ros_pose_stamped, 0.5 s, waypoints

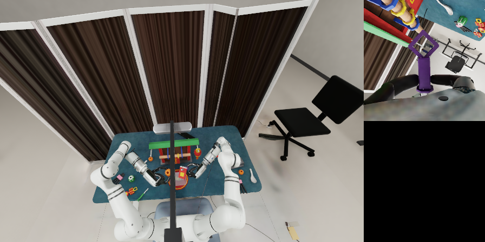R 325 -49 324, 47 86 -21, -81 33 -49, 15, tips 2 106 105, -9 119 135, -14 82 80, -29 82 69, -48 84 66. L 253 66 440, 41 -89 -21, -88 -33 -33, 39, tips -4 94 115, 13 126 139, 14 82 76, 29 81 63, 47 85 58. Camera -106 -20 1255, 69 -2 -73, -7 -100 -4
right_pose: {position: {x: 0.3245, y: -0.0488, z: 0.3237}, orientation: {x: -0.555, y: 0.546, z: 0.170, w: 0.604}}
right_gripper: {position: 0.0149}
right_thumb: {thumb_x: 0.0025, thumb_y: 0.1058, thumb_z: 0.1051}
right_index: {index_x: -0.0092, index_y: 0.1194, index_z: 0.1351}
right_middle: {middle_x: -0.0136, middle_y: 0.0822, middle_z: 0.0798}
right_ring: {ring_x: -0.0291, ring_y: 0.0819, ring_z: 0.0687}
right_little: {little_x: -0.0483, little_y: 0.0842, little_z: 0.0661}
left_pose: {position: {x: 0.2535, y: 0.0660, z: 0.4402}, orientation: {x: 0.573, y: -0.526, z: 0.580, w: 0.242}}
left_gripper: {position: 0.0391}
left_thumb: {thumb_x: -0.0037, thumb_y: 0.0936, thumb_z: 0.1154}
left_index: {index_x: 0.0134, index_y: 0.1261, index_z: 0.1387}
left_middle: {middle_x: 0.0139, middle_y: 0.0824, middle_z: 0.0757}
left_ring: {ring_x: 0.0288, ring_y: 0.0814, ring_z: 0.0635}
left_little: {little_x: 0.0468, little_y: 0.0852, little_z: 0.0581}

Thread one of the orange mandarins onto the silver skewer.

right_pose: {position: {x: 0.3247, y: -0.0488, z: 0.3237}, orientation: {x: -0.555, y: 0.546, z: 0.169, w: 0.604}}
right_gripper: {position: 0.0000}
right_thumb: {thumb_x: 0.0024, thumb_y: 0.1055, thumb_z: 0.1058}
right_index: {index_x: -0.0092, index_y: 0.1187, index_z: 0.1349}
left_pose: {position: {x: 0.2510, y: 0.0258, z: 0.4675}, orientation: {x: 0.545, y: -0.580, z: 0.562, w: 0.224}}
left_gripper: {position: 0.0000}
left_thumb: {thumb_x: -0.0036, thumb_y: 0.0934, thumb_z: 0.1157}
left_index: {index_x: 0.0134, index_y: 0.1260, index_z: 0.1387}
left_middle: {middle_x: 0.0139, middle_y: 0.0824, middle_z: 0.0756}
